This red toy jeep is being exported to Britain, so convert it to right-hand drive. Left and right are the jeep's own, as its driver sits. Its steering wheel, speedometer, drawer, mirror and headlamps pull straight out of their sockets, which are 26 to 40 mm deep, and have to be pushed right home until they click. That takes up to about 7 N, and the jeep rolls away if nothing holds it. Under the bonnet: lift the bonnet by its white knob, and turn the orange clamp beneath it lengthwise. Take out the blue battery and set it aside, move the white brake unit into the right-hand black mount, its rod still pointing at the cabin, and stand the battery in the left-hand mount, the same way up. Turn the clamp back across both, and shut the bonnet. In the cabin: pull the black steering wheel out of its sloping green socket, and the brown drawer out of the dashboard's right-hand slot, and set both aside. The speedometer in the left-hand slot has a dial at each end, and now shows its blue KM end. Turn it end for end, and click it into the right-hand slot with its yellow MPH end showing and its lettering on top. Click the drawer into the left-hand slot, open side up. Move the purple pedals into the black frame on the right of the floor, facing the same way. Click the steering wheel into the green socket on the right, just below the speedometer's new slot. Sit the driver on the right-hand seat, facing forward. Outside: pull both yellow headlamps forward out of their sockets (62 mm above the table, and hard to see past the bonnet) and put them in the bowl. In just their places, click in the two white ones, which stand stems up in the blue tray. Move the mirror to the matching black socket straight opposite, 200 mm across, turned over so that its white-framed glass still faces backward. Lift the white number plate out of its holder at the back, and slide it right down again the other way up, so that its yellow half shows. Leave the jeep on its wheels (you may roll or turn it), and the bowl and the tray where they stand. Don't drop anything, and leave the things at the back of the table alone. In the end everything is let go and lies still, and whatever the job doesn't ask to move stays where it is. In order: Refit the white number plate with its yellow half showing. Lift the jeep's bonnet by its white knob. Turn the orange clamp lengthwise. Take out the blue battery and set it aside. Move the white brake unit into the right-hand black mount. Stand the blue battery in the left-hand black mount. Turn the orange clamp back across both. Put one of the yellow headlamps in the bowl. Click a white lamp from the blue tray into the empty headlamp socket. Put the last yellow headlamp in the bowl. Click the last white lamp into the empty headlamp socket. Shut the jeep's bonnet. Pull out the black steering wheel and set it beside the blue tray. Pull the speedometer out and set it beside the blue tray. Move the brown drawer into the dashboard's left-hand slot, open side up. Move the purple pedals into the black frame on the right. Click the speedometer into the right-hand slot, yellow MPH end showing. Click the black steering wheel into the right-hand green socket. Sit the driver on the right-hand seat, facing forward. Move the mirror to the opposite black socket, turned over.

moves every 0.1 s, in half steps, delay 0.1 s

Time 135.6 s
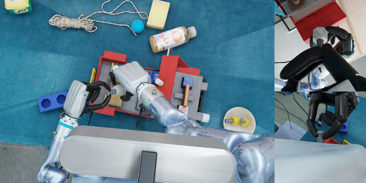C580 R485720289439567459451509587035e556623244 L479715285600507505498452588013e420708175

R498498500502500500476
R500498500500500500476
R500500500500500500476
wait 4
L500502500500500500521
L500502500500500500521
